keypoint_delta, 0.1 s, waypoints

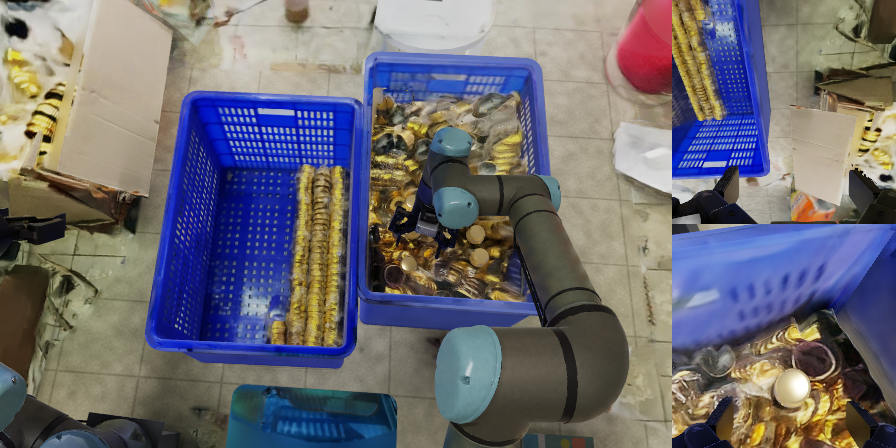R 185 1219 362, -12 91 -41, -96 0 29, 88. L -473 822 297, 6 87 50, -99 1 11, 88. Camera 1550, 0 94 33, 100 0 0

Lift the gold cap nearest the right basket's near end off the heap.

R493528487500502502500501502
